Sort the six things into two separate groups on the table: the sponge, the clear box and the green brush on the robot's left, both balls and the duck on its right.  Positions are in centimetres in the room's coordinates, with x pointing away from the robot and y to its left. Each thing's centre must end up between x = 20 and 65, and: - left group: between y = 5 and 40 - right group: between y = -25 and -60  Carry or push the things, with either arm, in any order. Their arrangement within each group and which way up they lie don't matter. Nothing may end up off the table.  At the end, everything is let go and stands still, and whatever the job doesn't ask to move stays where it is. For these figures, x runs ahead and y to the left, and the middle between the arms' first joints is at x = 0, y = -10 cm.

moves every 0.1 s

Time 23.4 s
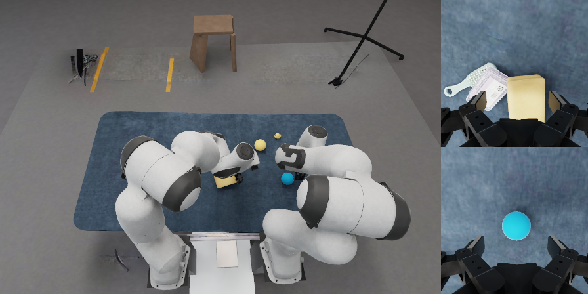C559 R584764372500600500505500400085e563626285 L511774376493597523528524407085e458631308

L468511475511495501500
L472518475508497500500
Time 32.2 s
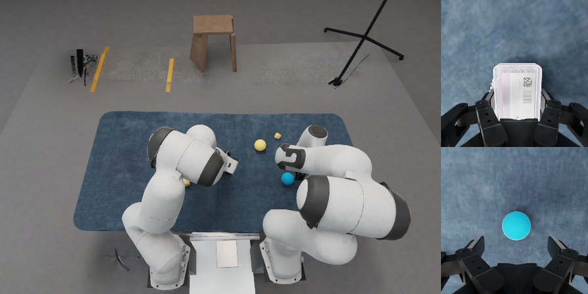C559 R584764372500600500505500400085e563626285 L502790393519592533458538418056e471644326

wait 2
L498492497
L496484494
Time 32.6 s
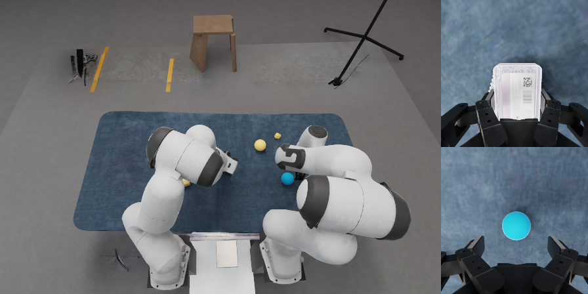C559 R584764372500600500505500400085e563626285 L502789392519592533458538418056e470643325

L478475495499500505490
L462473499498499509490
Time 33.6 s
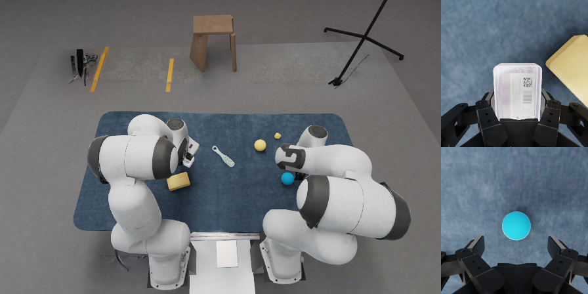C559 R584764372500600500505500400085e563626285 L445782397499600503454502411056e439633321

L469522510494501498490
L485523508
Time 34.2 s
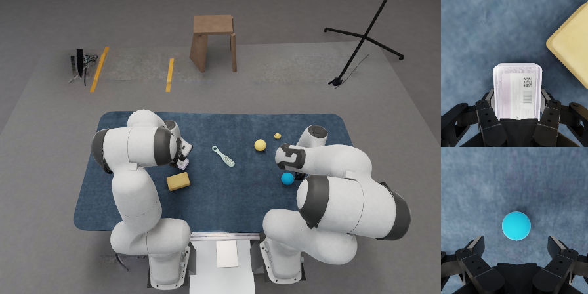C559 R584764372500600500505500400085e563626285 L439792399500600500454500411056e437639330

L499498503
L499498502
L499498502
L500499502
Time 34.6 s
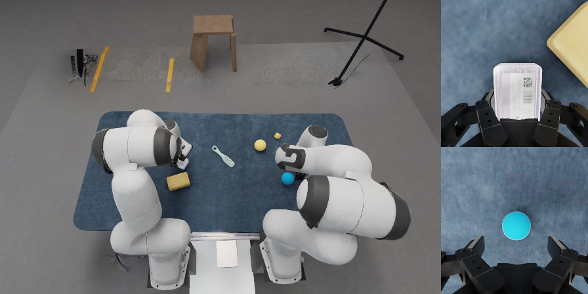C559 R584764372500600500505500400085e563626285 L439792399500600500454500411056e437639330

hold
hold
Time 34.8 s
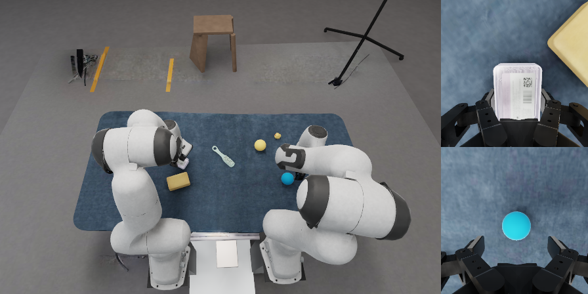C559 R584764372500600500505500400085e563626285 L439792399500600500454500411056e437639330

hold
hold
hold
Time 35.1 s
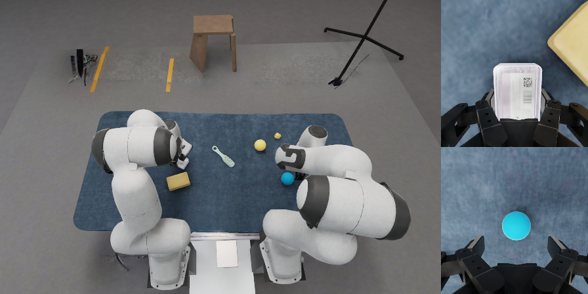C559 R584764372500600500505500400085e563626285 L438792399500600500454500411056e437639330

L500500500500500500526
L500500500500500500526
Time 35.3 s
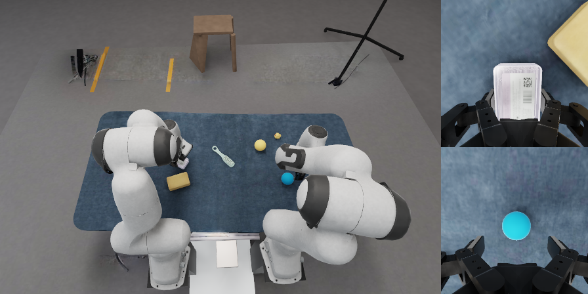C559 R584764372500600500505500400085e563626285 L439792399500600500454500411059e437639330

L500490500500500500526
L500480500500500500520
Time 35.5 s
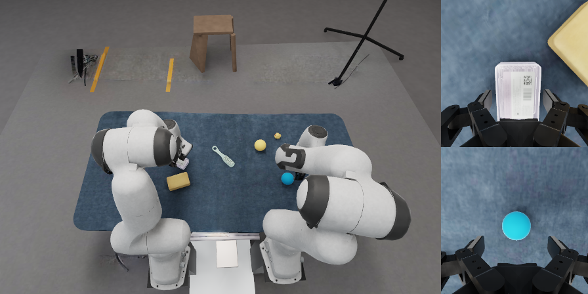C559 R584764372500600500505500400085e563626285 L438789400500600500454500411074e437638329

L518470500500502500512
L537468500499504500500
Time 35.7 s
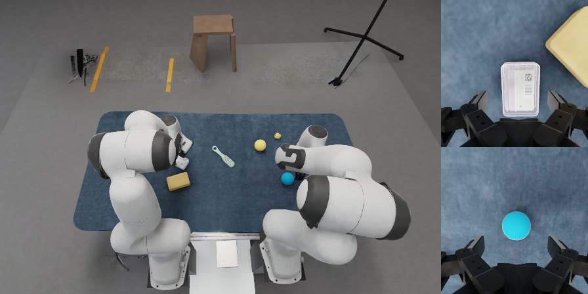C559 R584764372500600500505500400085e563626285 L440784400500600501453500412082e438635325

L558479500499506500482
L563489502500508500482
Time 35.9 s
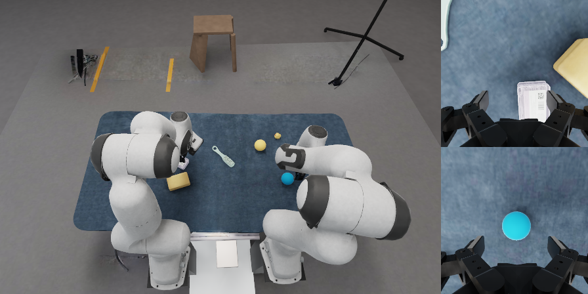C559 R584764372500600500505500400085e563626285 L456778401500600500447500415075e442634321

L564499503500510500485
L565501504500511500493
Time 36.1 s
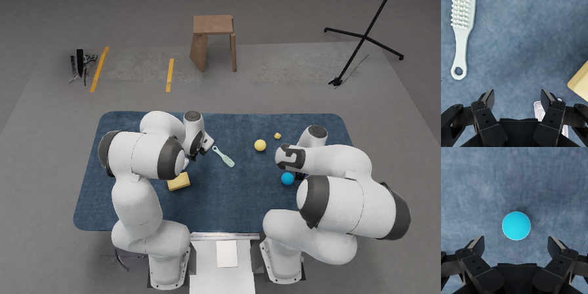C559 R584764372500600500505500400085e563626285 L470778401500600500440500420064e446635322

L565501505499510500500
L565502505499510500500
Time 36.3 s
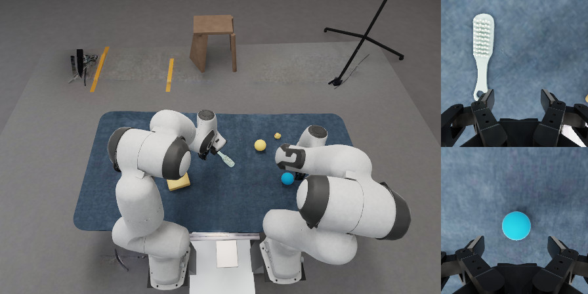C559 R584764372500600500505500400085e563626285 L484778403500600500434500425064e450637325

L559508504500509500500
L554513505500507500500
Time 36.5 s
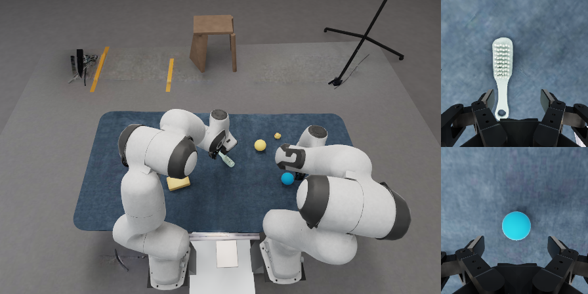C559 R584764372500600500505500400085e563626285 L497780404500600500429500429064e454640328

L532518502500504500500
L516519503
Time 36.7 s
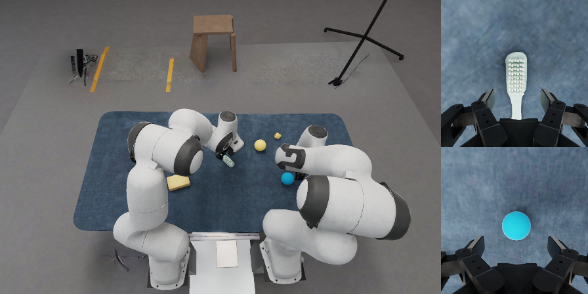C559 R584764372500600500505500400085e563626285 L503783404500600500428500431064e457642331

L501511502
L500503501
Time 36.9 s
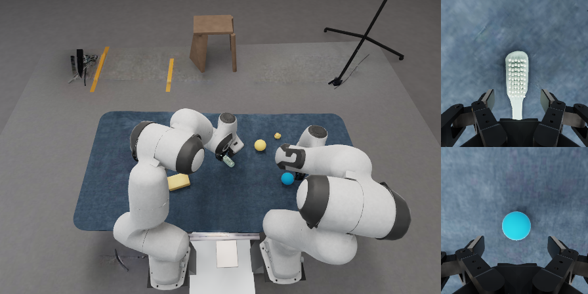C559 R584764372500600500505500400085e563626285 L503786404500600500428500431064e457644333

L501498500
hold
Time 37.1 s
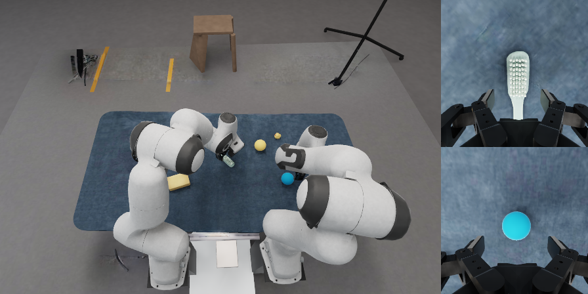C559 R584764372500600500505500400085e563626285 L503786405500600500428500431064e457644333

hold
hold
L500506498
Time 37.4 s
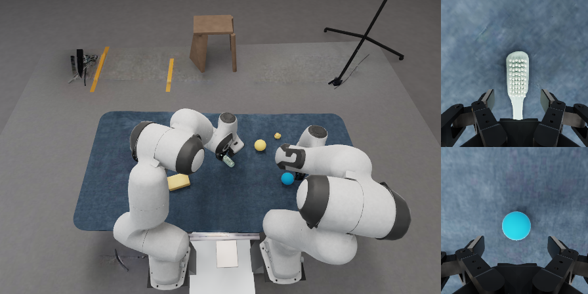C559 R584764372500600500505500400085e563626285 L503786404500600500428500431064e457644333

L500511498
L501516499
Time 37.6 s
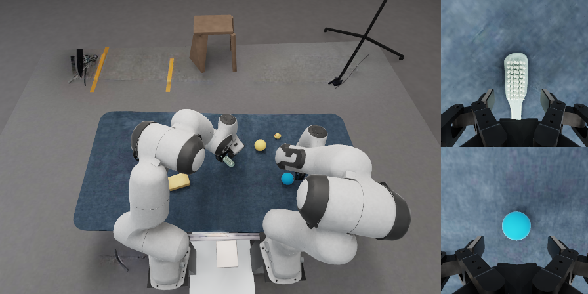C559 R584764372500600500505500400085e563626285 L503789404500600500428500431064e458645334

L501516501
L501511501
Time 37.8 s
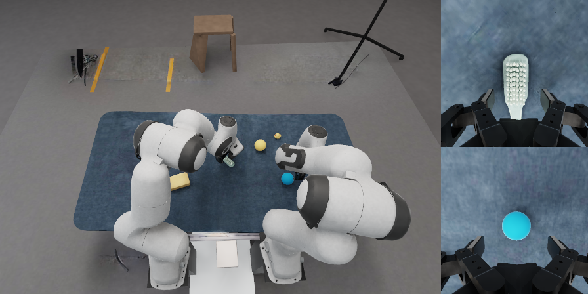C559 R584764372500600500505500400085e563626285 L503792403500600500428500431064e459646336

L501507501
L501503501
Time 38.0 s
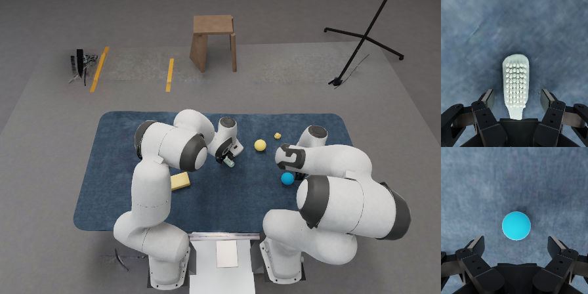C559 R584764372500600500505500400085e563626285 L503793403500600500428500431064e459647337

L501502502
L500502502500500500460
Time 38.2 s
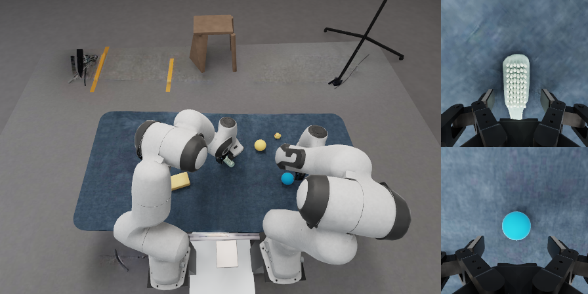C559 R584764372500600500505500400085e563626285 L503793404500600500428500431062e459647337

L500502501500500500460
L500502500500500500460
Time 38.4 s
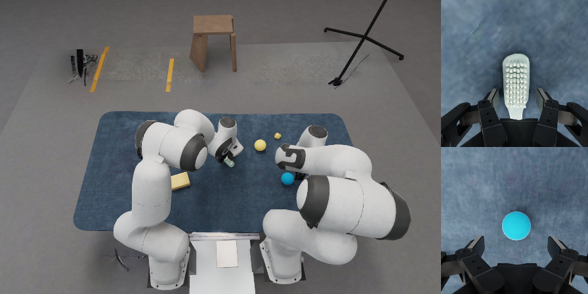C559 R584764372500600500505500400085e563626285 L503793404500600500428500431048e459647337

L501501501500500500460
L501500501500500500460
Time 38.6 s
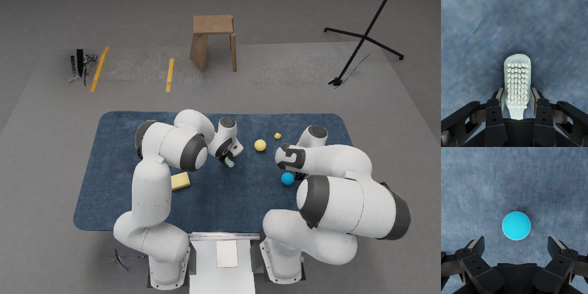C559 R584764372500600500505500400085e563626285 L503793404500600500428500431035e459647337

L501500501500500500465
L500501500500500500466
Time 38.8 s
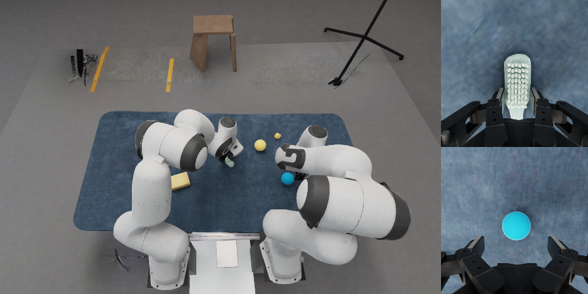C559 R584764372500600500505500400085e563626285 L503793404500600500428500431034e459648337

L500501500500500500466
L500491501500500500466
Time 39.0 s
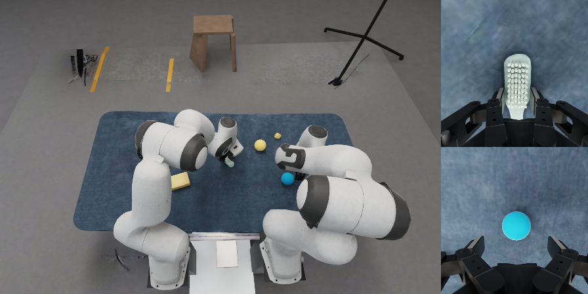C559 R584764372500600500505500400085e563626285 L503793404500600500428500431034e459648337

L500481501
L481470506
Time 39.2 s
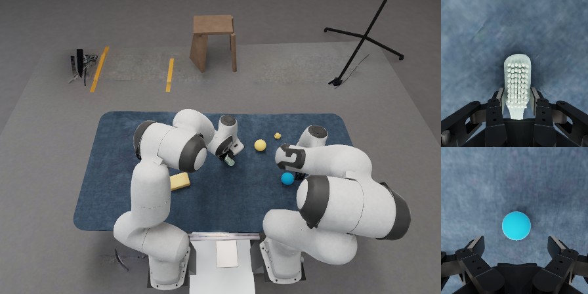C559 R584764372500600500505500400085e563626285 L503790405500600500428500431034e459646336

L463468511
L442480517
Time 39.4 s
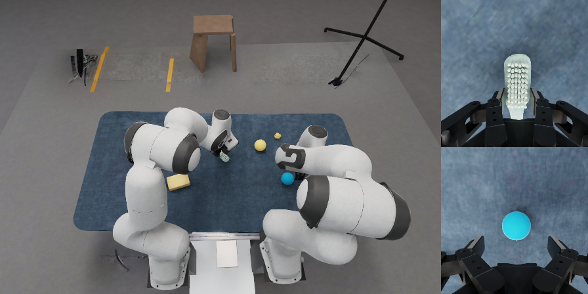C559 R584764372500600500505500400085e563626285 L492783408499600500428499431034e453642332

L439490519
L440498519
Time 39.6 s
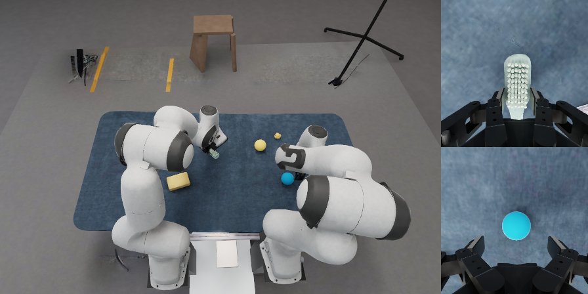C559 R584764372500600500505500400085e563626285 L479782412499600500428499431034e448641332

L440497521
L440499521
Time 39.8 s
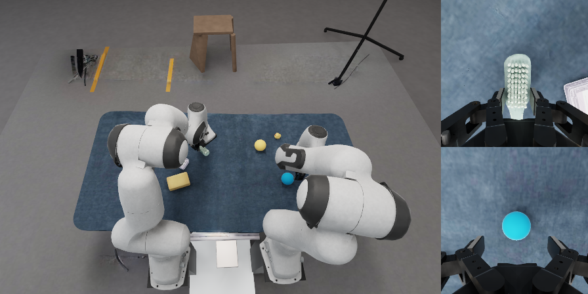C559 R584764372500600500505500400085e563626285 L465781416499600500428499431034e444641333

L440500521
L443507521
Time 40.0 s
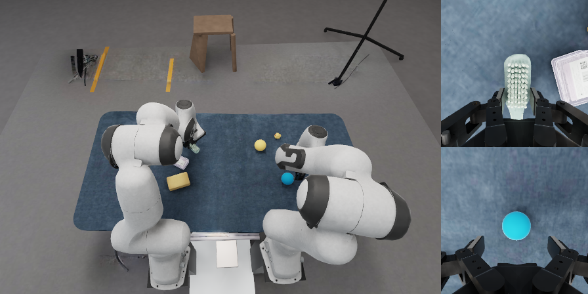C559 R584764372500600500505500400085e563626285 L452782420499600500428499431034e440642334

L445511521
L462519515
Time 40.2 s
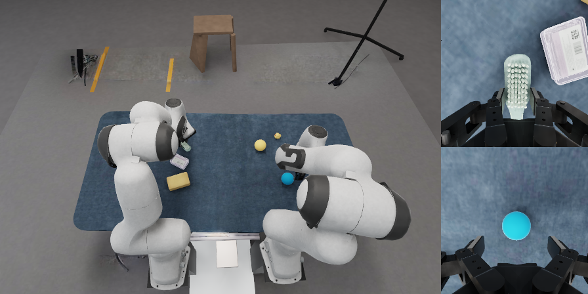C559 R584764372500600500505500400085e563626285 L441785424499600500428499431034e437644338

L478523510
L496520504
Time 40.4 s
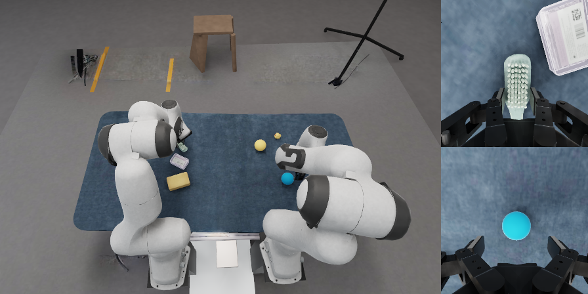C559 R584764372500600500505500400085e563626285 L437790425500600499428499431034e435647341

L500514502
L500504501
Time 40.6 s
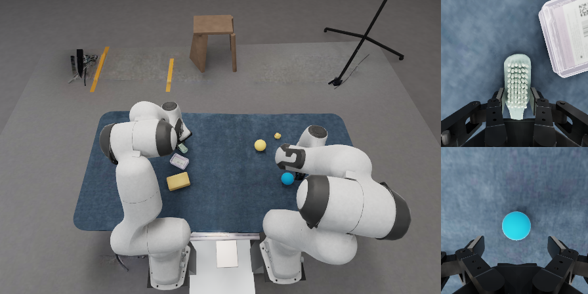C559 R584764372500600500505500400085e563626285 L437792425500600499428499431034e435649343

hold
hold
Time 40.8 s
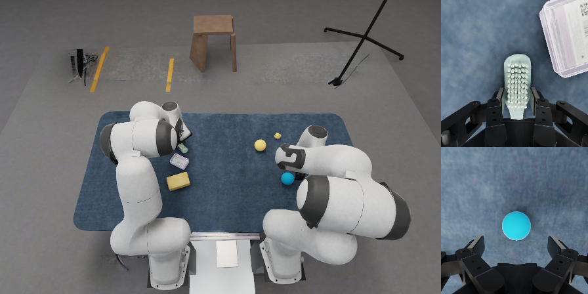C559 R584764372500600500505500400085e563626285 L437792426500600500428499431034e435649343

hold
hold
L500500500500500500530
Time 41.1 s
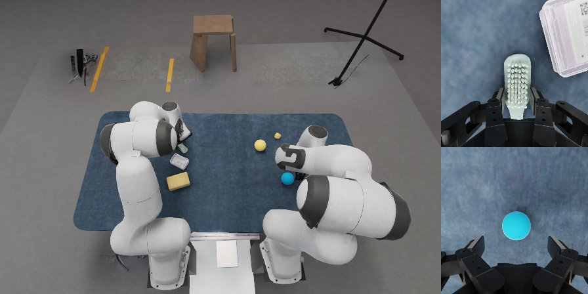C559 R584764372500600500505500400085e563626285 L437792426500600500428499431034e435649343

L500499500500500500530
L500491500500500500530
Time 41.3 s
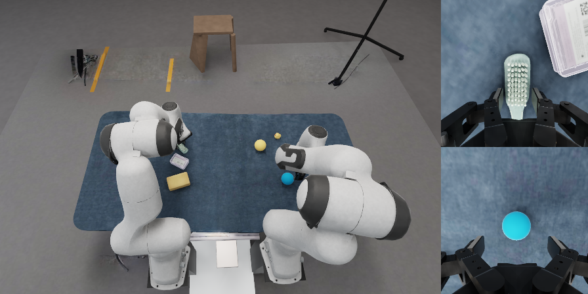C559 R584764372500600500505500400085e563626285 L437792426500600500428500431045e435648342

L500483500500500500523
L500467498500500500515
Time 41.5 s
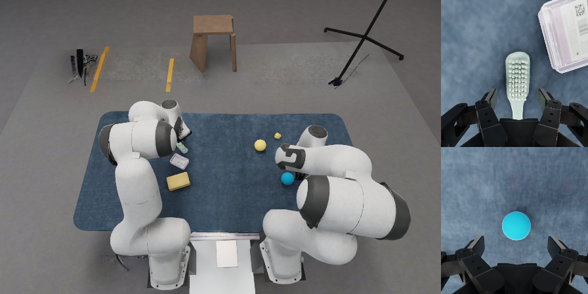C559 R584764372500600500505500400085e563626285 L437787426499600500428500431060e435646340

L501457497500500499507
L501451497
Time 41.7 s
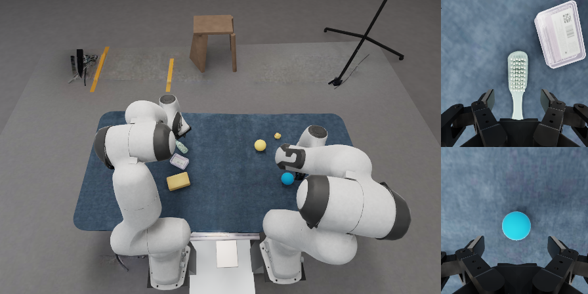C559 R584764372500600500505500400085e563626285 L437777426500600501428500431064e435642334

L500453498
L500467498
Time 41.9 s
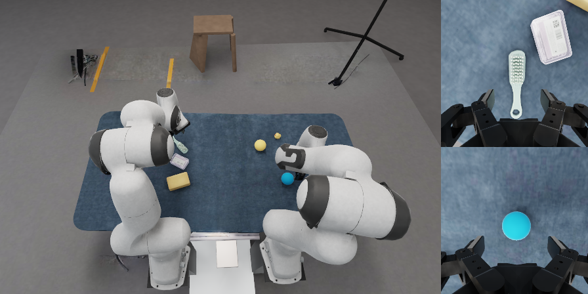C559 R584764372500600500505500400085e563626285 L437768426500600501428500431064e436638329

L501479498
L501493499
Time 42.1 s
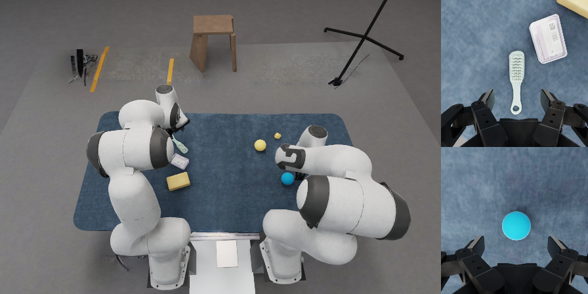C559 R584764372500600500505500400085e563626285 L437764426500600501428500431064e436637327

hold
hold
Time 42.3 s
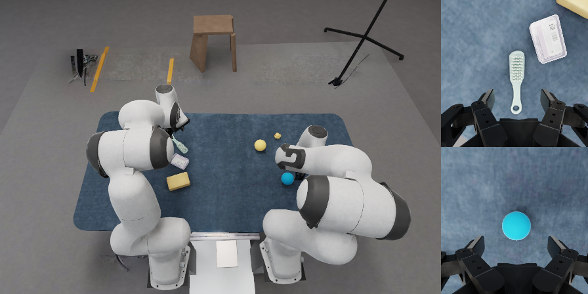C559 R584764372500600500505500400085e563626285 L437764426500600500428500431064e436637327

hold
hold
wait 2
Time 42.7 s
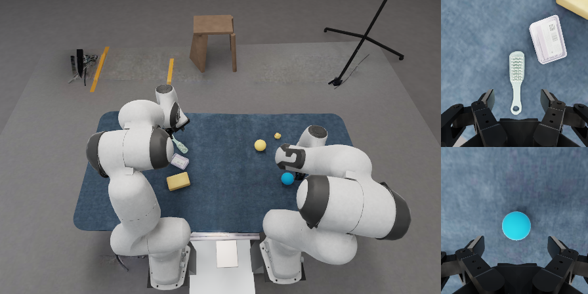C559 R584764372500600500505500400085e563626285 L437764426500600500428500431064e436637327

hold
hold
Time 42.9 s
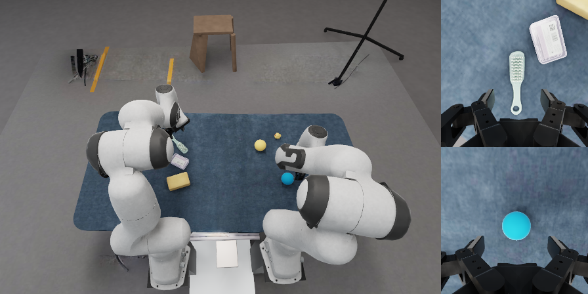C559 R584764372500600500505500400085e563626285 L437764426500600500428500431064e436637327

hold
hold
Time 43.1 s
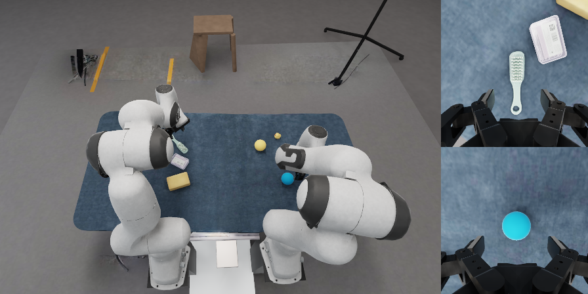C559 R584764372500600500505500400085e563626285 L437764426500600500428500431064e436637327

hold
hold
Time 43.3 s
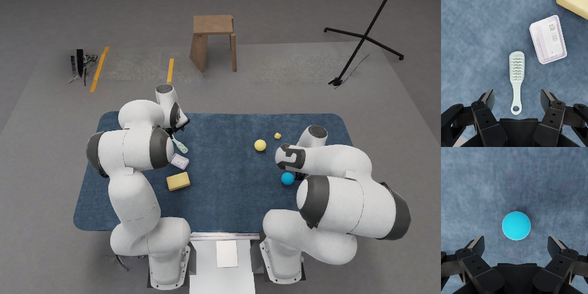C559 R584764372500600500505500400085e563626285 L437764426500600500428500431064e436637327

hold
hold
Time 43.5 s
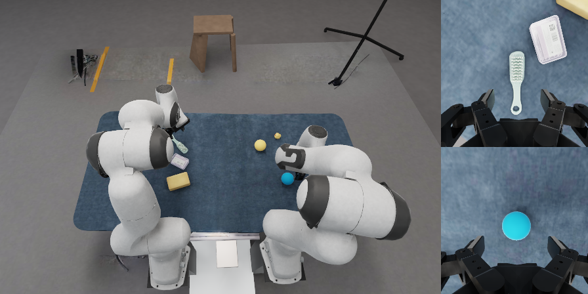C559 R584764372500600500505500400085e563626285 L437764426500600500428500431064e436637327

done
